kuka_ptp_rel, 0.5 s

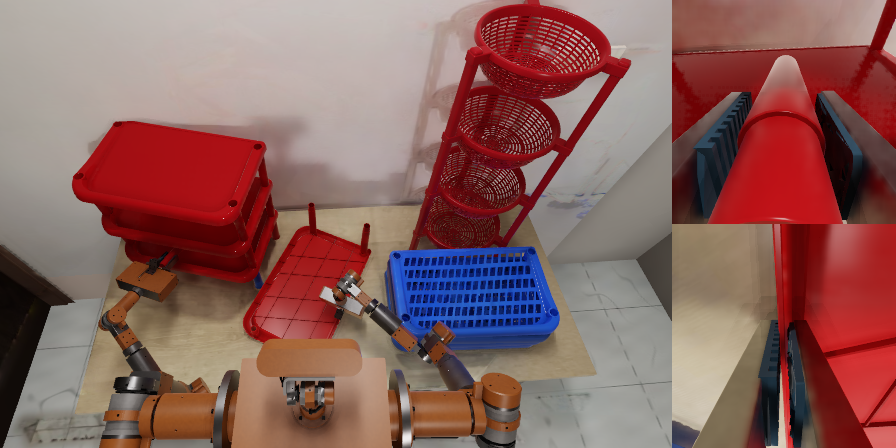R joints 136 -93 -142 -67 19 96 -107, 452 -91 28, 23 -11 -97, 45 90 0, 3. L joints -96 -88 52 -112 -56 72 50, 543 513 248, 90 -32 -29, -33 -94 2, 29. Camera -127 -26 1444, 56 -2 -83, -1 -100 2

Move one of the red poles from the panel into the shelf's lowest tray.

R: GRIP(0.0)
L: PTP_REL {A1 -5.26, A2 -1.03, A3 1.16, A4 21.67, A5 -9.30, A6 -19.40, A7 20.12}
L: GRIP(11.8)
